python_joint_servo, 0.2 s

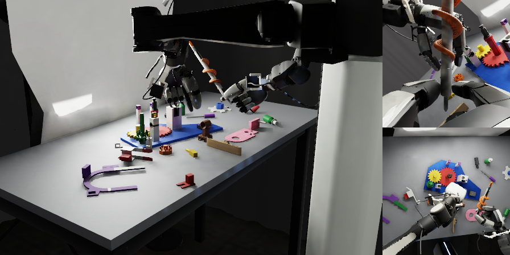R joints -57 -56 26 66 69 -19, 329 -72 144, 36 93 -5, 72 -31 -63, 13, tips -14 -90 78, -13 -51 83, -23 -74 14, -41 -74 7, -58 -73 -5. L joints 12 -71 59 16 37 24, 366 41 124, -55 -30 -78, 81 -41 -42, 35, tips 12 -102 79, 13 -42 79, 18 -72 14, 35 -73 4, 53 -71 -3. Camera -527 1046 492, 64 -71 -31, -74 -67 0
right.servo_j([-0.998, -0.980, 0.456, 1.156, 1.196, -0.336])
right.gripper.move(0.013)
right.move_thumb(-0.014, -0.090, 0.078)
right.move_index(-0.013, -0.051, 0.083)
right.move_middle(-0.023, -0.074, 0.014)
right.move_ring(-0.041, -0.074, 0.007)
right.move_little(-0.058, -0.073, -0.005)
left.servo_j([0.209, -1.235, 1.032, 0.285, 0.638, 0.421])
left.gripper.move(0.035)
left.move_thumb(0.012, -0.102, 0.079)
left.move_index(0.013, -0.042, 0.079)
left.move_middle(0.018, -0.072, 0.014)
left.move_ring(0.035, -0.073, 0.004)
left.move_little(0.053, -0.071, -0.003)

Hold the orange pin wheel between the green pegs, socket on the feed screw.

right.servo_j([-0.916, -0.898, 0.476, 1.210, 1.108, -0.535])
right.gripper.move(0.000)
right.move_thumb(-0.014, -0.091, 0.078)
left.servo_j([0.217, -1.220, 0.935, 0.503, 0.679, 0.365])
left.gripper.move(0.045)
left.move_thumb(0.012, -0.103, 0.079)
